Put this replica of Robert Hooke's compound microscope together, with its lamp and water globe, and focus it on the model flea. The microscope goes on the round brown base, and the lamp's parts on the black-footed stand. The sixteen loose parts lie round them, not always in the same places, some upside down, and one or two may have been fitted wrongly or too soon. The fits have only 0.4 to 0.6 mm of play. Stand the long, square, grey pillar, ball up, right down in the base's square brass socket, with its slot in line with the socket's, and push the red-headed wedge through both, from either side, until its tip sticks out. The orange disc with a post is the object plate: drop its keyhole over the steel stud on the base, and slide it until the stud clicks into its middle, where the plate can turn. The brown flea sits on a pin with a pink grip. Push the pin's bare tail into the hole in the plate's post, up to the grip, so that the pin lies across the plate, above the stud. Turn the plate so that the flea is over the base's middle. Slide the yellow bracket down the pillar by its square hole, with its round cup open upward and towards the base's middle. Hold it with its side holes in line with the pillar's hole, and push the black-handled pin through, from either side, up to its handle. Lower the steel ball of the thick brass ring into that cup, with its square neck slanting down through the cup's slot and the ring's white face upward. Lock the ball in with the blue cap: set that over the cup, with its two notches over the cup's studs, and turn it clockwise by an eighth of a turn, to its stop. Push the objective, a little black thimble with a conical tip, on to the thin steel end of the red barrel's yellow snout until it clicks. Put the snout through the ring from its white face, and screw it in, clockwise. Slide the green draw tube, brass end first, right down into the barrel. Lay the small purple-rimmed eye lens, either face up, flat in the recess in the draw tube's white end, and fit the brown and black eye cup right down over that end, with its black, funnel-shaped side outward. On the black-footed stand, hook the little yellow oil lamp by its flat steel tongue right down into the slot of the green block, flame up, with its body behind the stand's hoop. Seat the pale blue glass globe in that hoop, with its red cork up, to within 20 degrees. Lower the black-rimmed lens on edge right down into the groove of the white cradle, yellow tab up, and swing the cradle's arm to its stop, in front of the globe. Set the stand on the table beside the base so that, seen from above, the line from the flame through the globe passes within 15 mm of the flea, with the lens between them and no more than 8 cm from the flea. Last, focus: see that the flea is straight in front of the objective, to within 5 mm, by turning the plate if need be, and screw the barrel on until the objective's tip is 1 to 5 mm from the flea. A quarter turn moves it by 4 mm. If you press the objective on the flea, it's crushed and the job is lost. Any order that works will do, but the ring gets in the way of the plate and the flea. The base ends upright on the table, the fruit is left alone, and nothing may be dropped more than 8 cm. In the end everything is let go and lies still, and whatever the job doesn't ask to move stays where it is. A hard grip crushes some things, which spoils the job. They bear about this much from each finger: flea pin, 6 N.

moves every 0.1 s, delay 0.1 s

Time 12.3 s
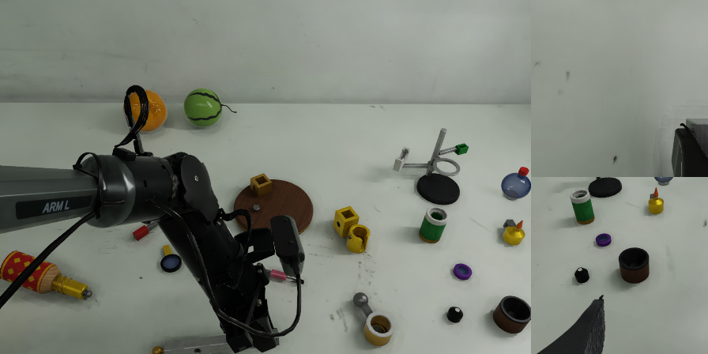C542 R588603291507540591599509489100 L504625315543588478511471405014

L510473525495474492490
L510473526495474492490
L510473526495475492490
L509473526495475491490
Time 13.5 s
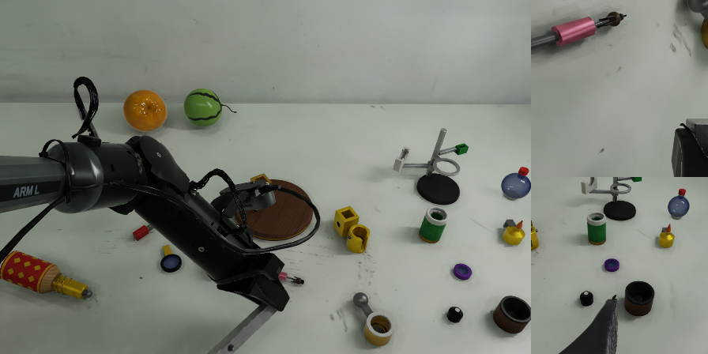C542 R586593297502536593600493501084 L507618323564576486561439449014

R489474519506490488500 L504474525499484493490
R485472521507489487492 L503473526497483493490
R482472524507487486492 L503472527496481492490
R484476520506489488500 L503473525498484493490
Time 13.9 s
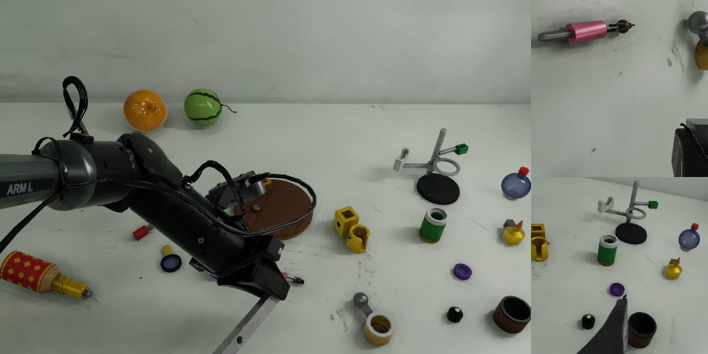C542 R582586303496532595597480511073 L507616326568573489566433465014

R481475522507488488492 L503472526497483492490
R477476524507486487493 L503471527496482492490
R480481520506488490500 L502473525499484493490
R476480521507487490492 L502472526498483492490
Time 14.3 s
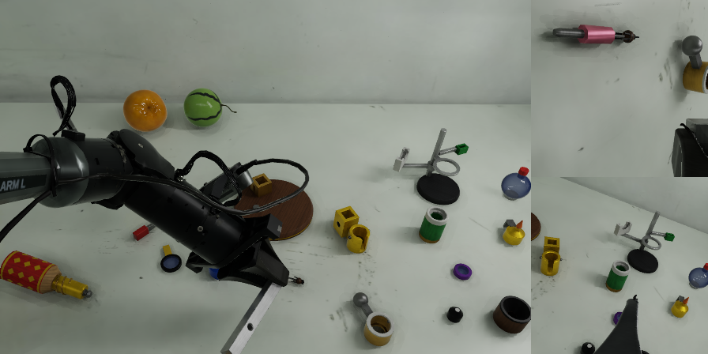C542 R576580310488529595592467522065 L508614328572569492568428483014

R472481523507485489492 L501471527496482492490
R477483519506487491500 L500473526498484493490
R473484520507486491493 L499473527497483493490
R468486521507484491493 L499471528496482492490
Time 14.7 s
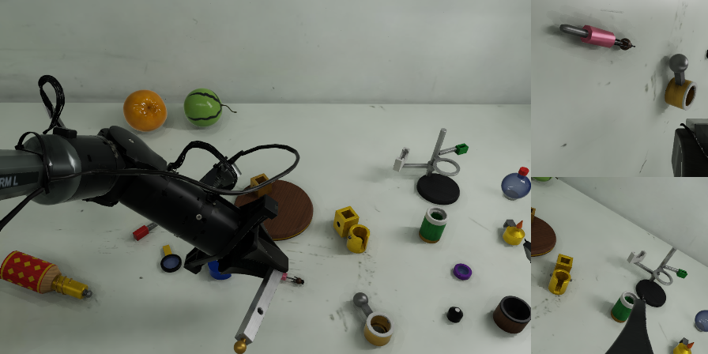C542 R568575317477526594583455533054 L507612331575566496566425501014

R472488518506487493500 L499472527498485492490
R468489517507485492492 L499470528497484492490
R465491518507484491492 L499469528496483491490
R470492515506487494500 L499471526498485492490
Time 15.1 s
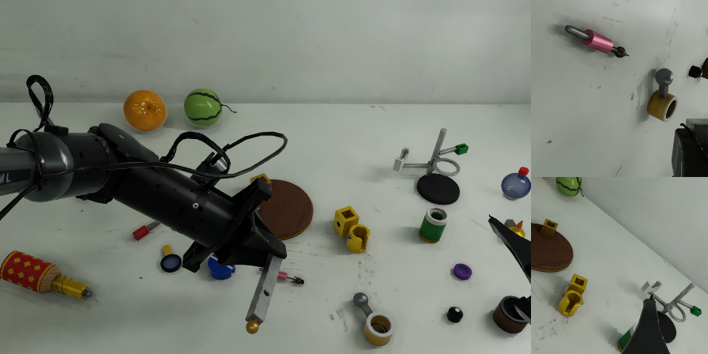C542 R560574322466524591575448541045 L507610334578563499562423516014

R467493514507485493500 L498471526497484491490
R463496515507483493500 L497470527496483491490
R468495512506486494500 L497471525497485492490
R464497510507484495500 L496471526496484492490
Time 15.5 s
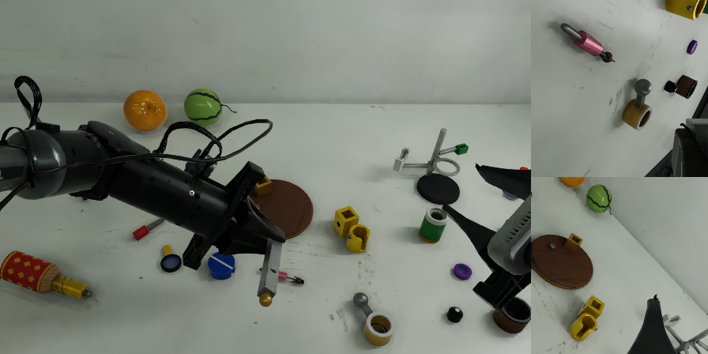C542 R550574327454524586563441550043 L507607337581558504554423533014

R460500510507483495500 L495469527495483491490
R466500509506485496500 L496470526497485492490
R464501506506484495500 L495469527496484491490
R460504505506483496500 L494468527496484491490
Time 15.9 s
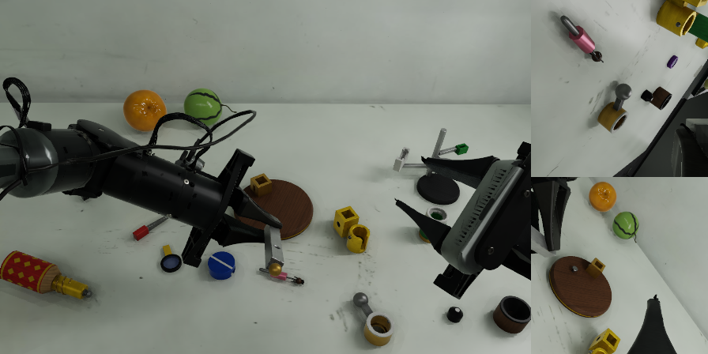C542 R539576331442523578551435557043 L506605340583555508545425549014

R465504504506485497500 L494469526498485491490
R466505502506485497500 L494469525499486492490
R469505500506486498500 L495470524500488493490
R469505499505486498500 L495472523500489493490
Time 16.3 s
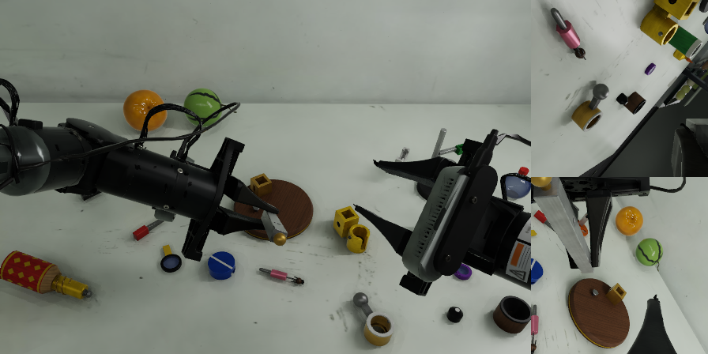C542 R529579332432522569539431561043 L505602343585551512534428560014

R474503499504488499500 L495473522501490494490
R479502499504490499500 L496474520503492495490
R482502498503491500500 L497476518505494496490
R484502498503492500500 L497477517506495497490
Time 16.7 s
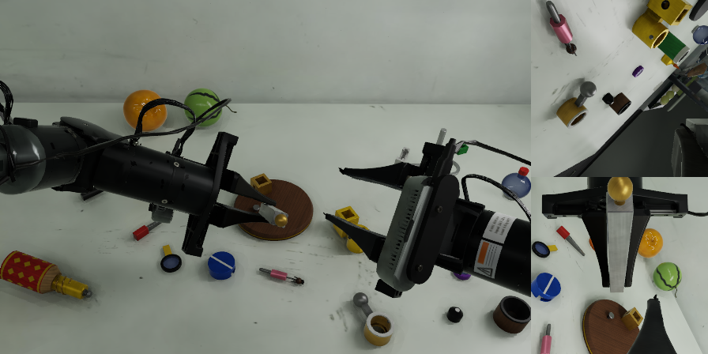C542 R521582332424522561530428563043 L504601344586549514528431567014

R486501497503493500500 L497477517507495497490
R487500497503494500500 L497477517507495497490
R488500498503494500500 L497481514506496498490
R488500498502494500500 L498487510504497499490
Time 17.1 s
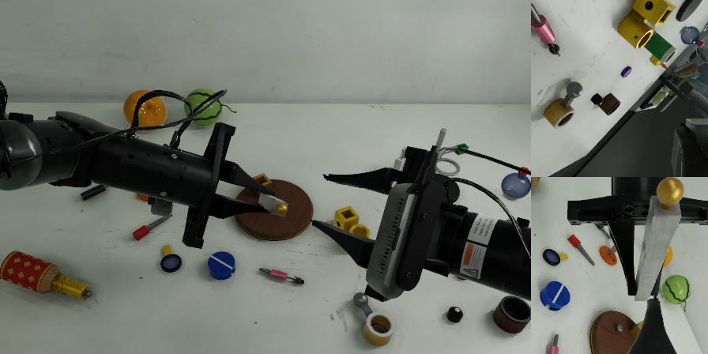C542 R518583331421522557526428564043 L504597347586547519525428565014

R489500498502495501500 L499495505
R492499498502496501500 L499499502
R494498498502497501500
R496496499
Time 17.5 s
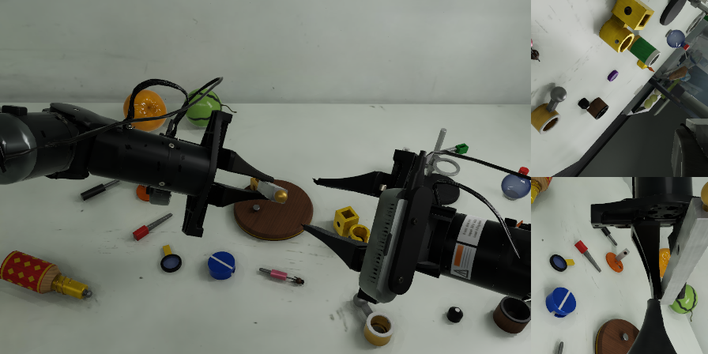C542 R516584331419521554524427564043 L503596349586546521524427564014

R497496499
R497496500
R497496500
R498497500
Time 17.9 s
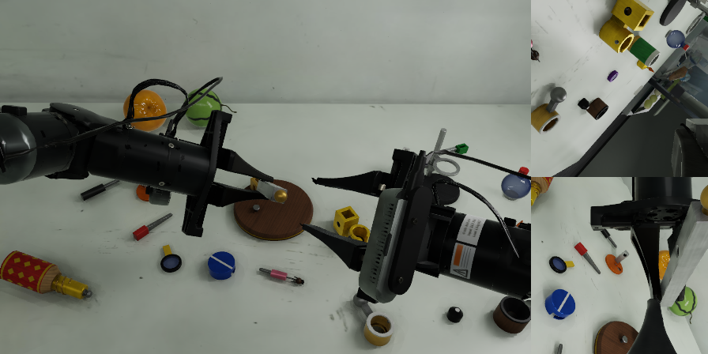C542 R516583331418521554524427564043 L503596349586546521524427564014

R498499499
hold
hold
hold
